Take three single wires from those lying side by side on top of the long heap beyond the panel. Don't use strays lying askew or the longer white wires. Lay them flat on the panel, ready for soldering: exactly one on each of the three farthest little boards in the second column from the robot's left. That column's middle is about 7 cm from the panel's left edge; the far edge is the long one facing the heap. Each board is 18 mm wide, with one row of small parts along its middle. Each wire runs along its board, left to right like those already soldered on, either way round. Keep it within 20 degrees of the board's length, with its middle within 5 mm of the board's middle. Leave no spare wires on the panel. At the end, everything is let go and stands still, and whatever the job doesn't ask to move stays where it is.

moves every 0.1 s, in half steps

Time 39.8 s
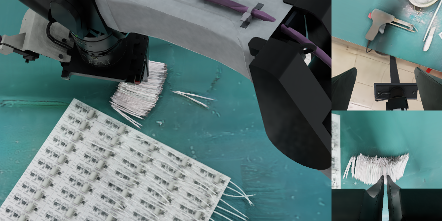C565 R490699351504598518516482597004 L396628280481587545593501537087

R502504500
R502506500
R502508500
R502510500
R502508500
R502508500
R502508500
R502508500
R502508500
R502508500
R502508500
R502508500
R502508500
R502508500
R502508500
R502508500
R502508500
R498486501501500502500
R495464505506500508500
R490444506509500513500
R490424508510500517500
R488424507510500517500
R488426507511500515500
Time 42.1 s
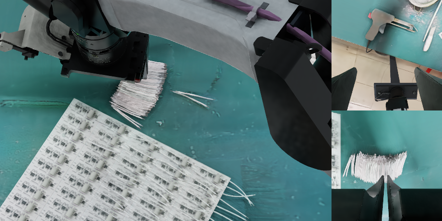C565 R490697351502598519516481597004 L396628280481587545593501537087

R495442505508500510500
R498456501503500505500
R500462500501502502500
R498468500500502500500
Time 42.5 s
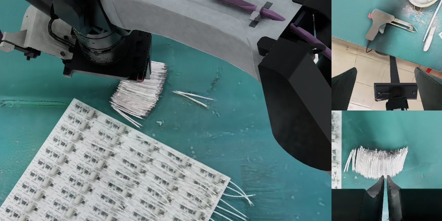C565 R491696350504598518516482597004 L396628280481587545593501537087

R493468504
R490478506503502503500
R496490501500502500500
R496492501
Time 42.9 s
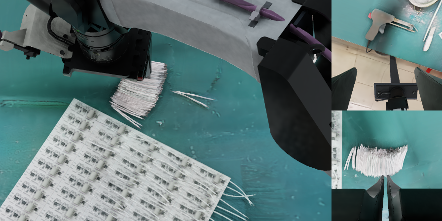C565 R491696350505598517516482597004 L396628280481587545593501537087

R493488502
R491482504
R491478504
R493478504
R491478504
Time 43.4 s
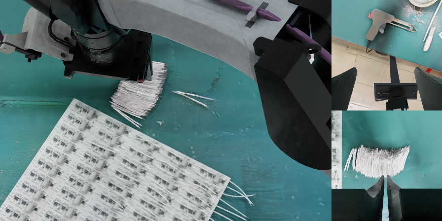C565 R492696350506598517516482597004 L396628280481587545593501537087

R491480504
R491482504
R496488501
R498492500
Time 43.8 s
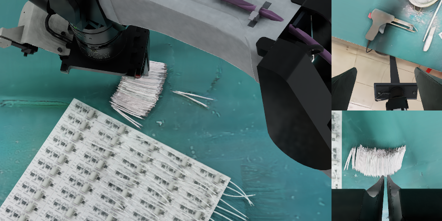C565 R491695351504598518516482597004 L396628280481587545593501537087

R498494500
R498494500
R498496500
hold
